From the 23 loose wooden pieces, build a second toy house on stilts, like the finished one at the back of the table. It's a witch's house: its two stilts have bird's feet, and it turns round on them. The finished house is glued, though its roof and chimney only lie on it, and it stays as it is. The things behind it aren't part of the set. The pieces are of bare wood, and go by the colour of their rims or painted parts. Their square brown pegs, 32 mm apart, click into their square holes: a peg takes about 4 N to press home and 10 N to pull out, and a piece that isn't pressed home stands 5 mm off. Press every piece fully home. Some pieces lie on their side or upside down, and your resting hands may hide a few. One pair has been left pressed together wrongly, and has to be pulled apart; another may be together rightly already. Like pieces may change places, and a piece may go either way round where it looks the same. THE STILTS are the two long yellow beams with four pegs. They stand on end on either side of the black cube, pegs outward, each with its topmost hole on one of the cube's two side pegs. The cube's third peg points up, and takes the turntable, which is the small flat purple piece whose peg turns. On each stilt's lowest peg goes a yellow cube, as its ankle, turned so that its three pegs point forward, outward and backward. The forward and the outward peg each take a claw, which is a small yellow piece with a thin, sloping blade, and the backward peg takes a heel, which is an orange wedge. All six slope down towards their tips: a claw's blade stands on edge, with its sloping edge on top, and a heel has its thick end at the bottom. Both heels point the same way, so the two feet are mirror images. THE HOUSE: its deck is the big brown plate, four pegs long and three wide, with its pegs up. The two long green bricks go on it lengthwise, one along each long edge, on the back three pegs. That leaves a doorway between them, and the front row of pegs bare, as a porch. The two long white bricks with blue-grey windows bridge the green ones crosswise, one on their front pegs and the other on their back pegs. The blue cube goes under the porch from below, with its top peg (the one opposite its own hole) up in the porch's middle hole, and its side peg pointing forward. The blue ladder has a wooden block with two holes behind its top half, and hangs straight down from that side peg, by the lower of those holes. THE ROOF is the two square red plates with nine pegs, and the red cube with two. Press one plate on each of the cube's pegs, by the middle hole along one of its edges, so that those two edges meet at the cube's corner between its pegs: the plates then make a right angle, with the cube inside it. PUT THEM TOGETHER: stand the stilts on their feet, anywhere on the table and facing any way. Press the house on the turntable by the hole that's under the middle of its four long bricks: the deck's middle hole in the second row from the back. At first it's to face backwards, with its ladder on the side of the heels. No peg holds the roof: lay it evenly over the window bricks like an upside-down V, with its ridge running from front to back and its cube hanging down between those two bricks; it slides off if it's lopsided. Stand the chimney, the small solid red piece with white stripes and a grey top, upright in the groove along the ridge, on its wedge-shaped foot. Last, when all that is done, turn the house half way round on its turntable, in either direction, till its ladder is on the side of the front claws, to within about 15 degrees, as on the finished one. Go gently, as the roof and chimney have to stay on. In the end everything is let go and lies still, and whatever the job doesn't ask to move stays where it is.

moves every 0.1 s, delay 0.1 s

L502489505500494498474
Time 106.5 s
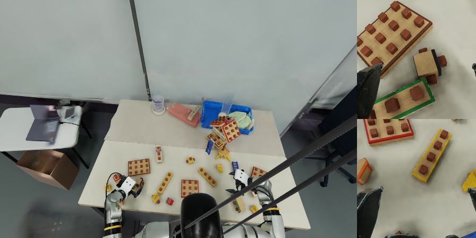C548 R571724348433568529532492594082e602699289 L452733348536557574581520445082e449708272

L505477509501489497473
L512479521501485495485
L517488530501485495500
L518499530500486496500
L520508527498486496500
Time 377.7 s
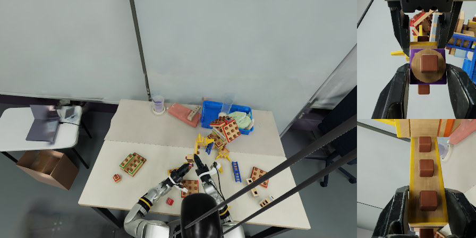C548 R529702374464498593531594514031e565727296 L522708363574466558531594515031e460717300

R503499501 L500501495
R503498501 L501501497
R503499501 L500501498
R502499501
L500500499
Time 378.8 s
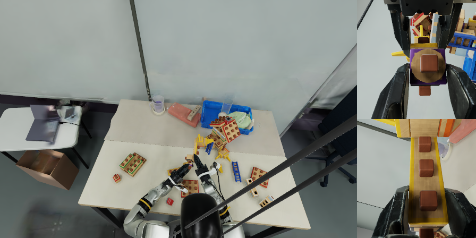C548 R529703374464498593530594513031e565727296 L522708362574466558530594516031e460717299

hold
L500500501499500498490
L500499502499500496490
L500499502499499497490
L500499502
L500499503
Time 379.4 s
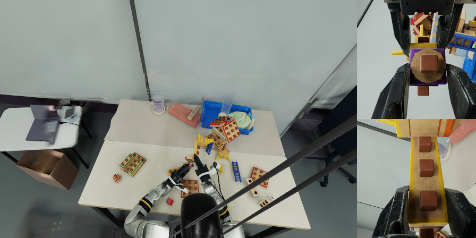C548 R529702374464498593530594513031e565727296 L522708363573465559533593515031e460717299

L500499503
L500499504
L500499505
L499499506
L499499506
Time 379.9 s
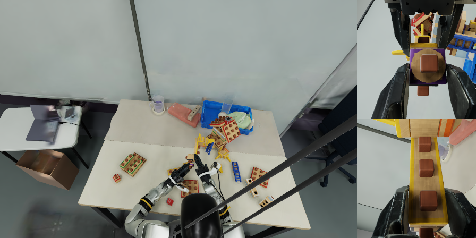C548 R529702375465498594530595513031e565727296 L522708363574465558533593515031e461717300

R498501499 L498499506
R498501499 L500500500500500500490
R498501499
R498501499
hold
L499501497
L499502495500499501490
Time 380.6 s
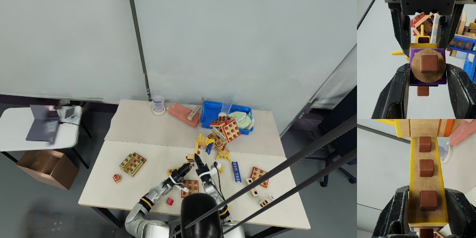C548 R530702375465498594530595513031e565727296 L523708363574465557533593514031e461717300

L499502493
R502499500 L500502493
R502499500 L501501495
R503499501 L501501497
R503500501 L500500498
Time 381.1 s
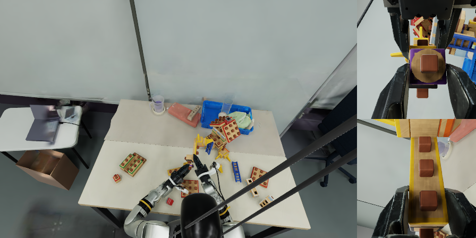C548 R528702374463498593530594514031e565727296 L522708362573465559533593515031e460718299

R502500501 L499500498
L499500500
L499499501
L499499503
L499499505
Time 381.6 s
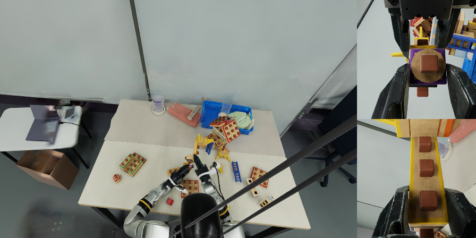C548 R528702374464498593530594514031e565727296 L522708362574465558532593515031e460717299

L499499504
L499499502
hold
hold
hold
hold
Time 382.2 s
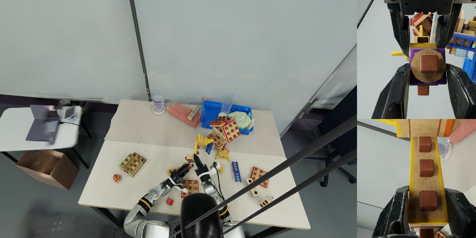C548 R529702374464498593530594514031e565727296 L522708362574466558532594515031e460717299

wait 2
L500500498
L499501495
L499501494
L499499497
L499498500
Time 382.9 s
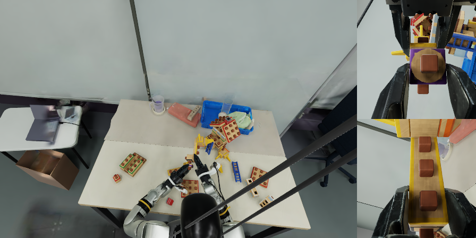C548 R529702374464498593530594513031e565727296 L521708362573465558533593514031e459717299

L499498502
L500499503
L499500503
hold
hold
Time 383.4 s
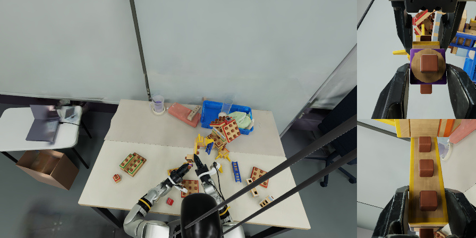C548 R529702374464498593530594513031e565727296 L521707362574465558532593515031e459717299

hold
L499500500499499501490
L499500500499498502490
hold
L499500499
L499501500
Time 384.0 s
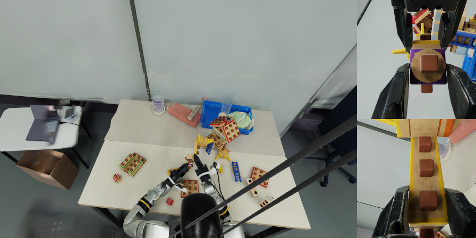C548 R529702374464498593530594513031e565727296 L521707363573467559531594515031e459717299

L499500501
L500500502
L500499502
L500499504
L500499505
L500499505
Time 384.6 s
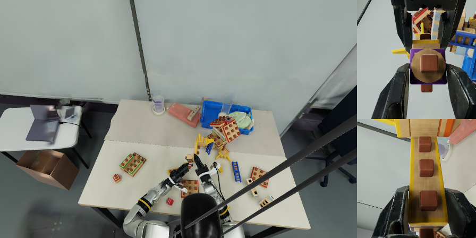C548 R529702374464498593530594513031e565727296 L521707363574467559531594515031e459717299

L500500506
L499500505
L499500504
L499500503
L499500503
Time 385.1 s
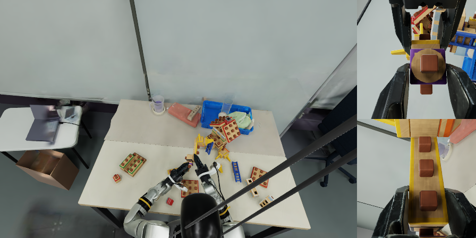C548 R529702374464498593530594514031e565727296 L521707364574467559530594514031e459717300

L499500502
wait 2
R500501499 L499500502500499499490
R498501498500499500490 L499499503500499498490
R498501498 L498499504
R497501498 L497499505
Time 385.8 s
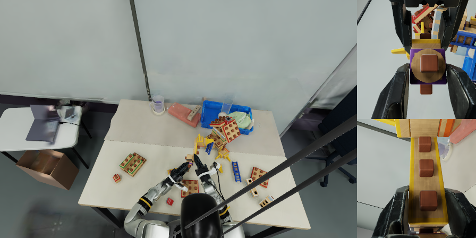C548 R529702374464498593530594513031e565727296 L521707364573466559532594514031e460717300

R497501498 L498499505
R497501498 L498499506
R497502498 L498499507
R497502498 L497499507
R496502498 L496498508501498500490
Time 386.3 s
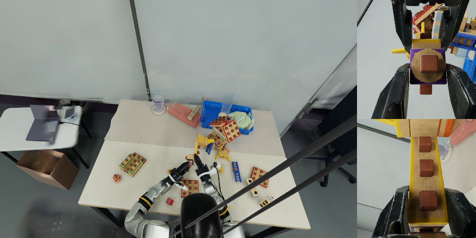C548 R529702375465498594529595513031e565727296 L522707365574466558533594514031e460717301

R495502497500497499490 L495498508
R494502496500497499490 L494498509
R493503496500496499490 L493497510501497500490
R492503496499496499490 L493497511502497501490
R492503495499496499490 L492497511502497501490
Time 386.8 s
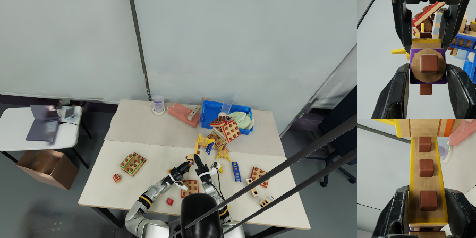C548 R529702375465497594530595514031e565727296 L522707365575466556533594514031e460716303

R491504495499496499490 L492496511502496500490
R491503495499496499490 L492496511502496500490
R490504494499496499490 L491495512502496500490
R490504494499495498490 L491495513502495500490
R491503495499496498490 L492496510501495500490
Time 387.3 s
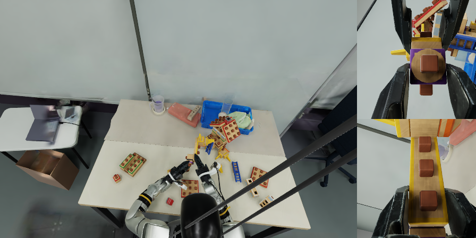C548 R529702375465498594530595513031e565727296 L522707366576465554533593514031e461716304

R493502496500497499490 L493497507501494500490
R495501497 L494498505500494500490
R497500498500498499490 L496498503500494500490
R498500499 L497498502500495500490
R499500499500500500490 L498499501499496500490
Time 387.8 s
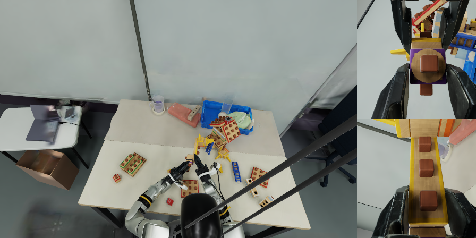C548 R529702374464498593530594513031e565727296 L522707365575466557533594514031e460716303

R500498500 L499499500
hold
hold
hold
hold
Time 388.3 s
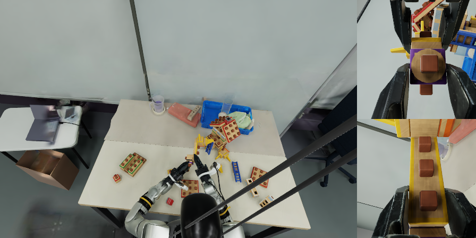C548 R529703374464498593530594513031e565727296 L522707365573466559532594514031e460717301

hold
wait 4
R498501499 L498500503
R497502498500499500490 L497499505501499500490
R496502498 L497499506501499499490
R495503497500498500490 L496498508501499498490
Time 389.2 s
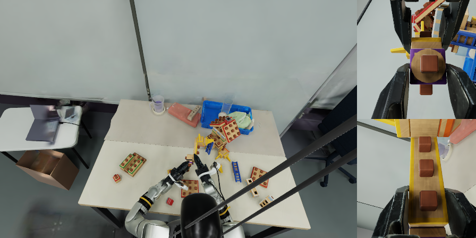C548 R529702374464498593530594514031e565727296 L522707365573465559533593514031e461717302

R495503497 L496498508501501498490
R495503497 L495499508501503498490
R495504497 L495499507502498497490
R494504497499497499490 L495500507503494497490
R494504497498497500490 L495499507501490502490
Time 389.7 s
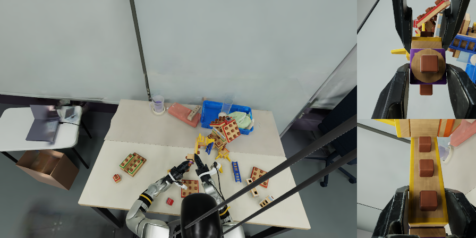C548 R529702374465497594531594514031e565727296 L522707366575462555536592515031e461716304

R494504497498497500490 L494498507498490508490
R493504497499497500490 L494497507496495508490
R493503496 L494497508496500505490
R493503496499497500490 L493498508500502500490
R492504496499497499490 L493499508503503497490
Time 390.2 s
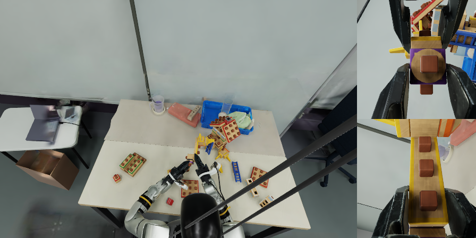C548 R529702374465497594530594514031e565727296 L522706366575468558529595514031e460716302

R492505496499496499490 L493499509504498496490
R492506496498496498490 L494500508503494497490
R492506496498496499490 L494499509501493499490
R491506495498496499490 L493498509499495501490
R493504497499497499490 L495498507499496501490
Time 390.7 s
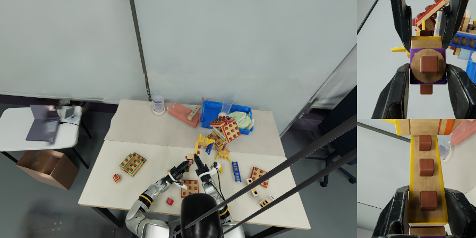C548 R529702374465497593530594514031e566727296 L522707366575464555533593516031e461716303

R495503498499498499490 L496499505498496500490
R497503499499499500490 L497500503498495499490
R498502499 L497500503498496499490
R500501500500500500490 L499500501499497499490
R501501501 L500501500498498500490
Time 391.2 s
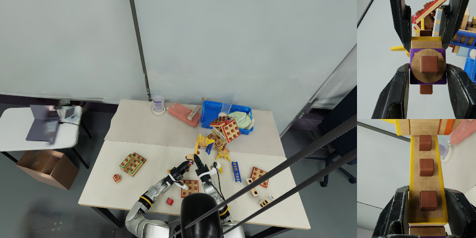C548 R529702374464498593530594514031e566727296 L522707366574465558532593515031e461717302

hold
hold
hold
hold
hold
